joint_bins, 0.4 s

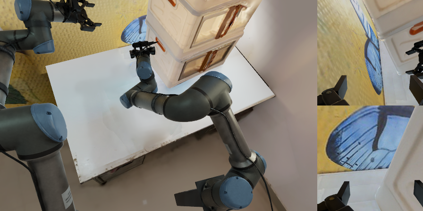R joints -58 -144 -80 13 52 6, 884 -192 132, 90 -18 -41, -10 -97 21, 87. L joints -89 -139 -49 -40 33 70, 882 38 370, 37 -84 -40, -88 -19 -43, 88. Camera 64 33 1002, 42 -23 -88, -24 -96 14

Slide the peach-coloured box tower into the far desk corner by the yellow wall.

123 126 133 127 129 127 255 128 128 128 128 128 128 255
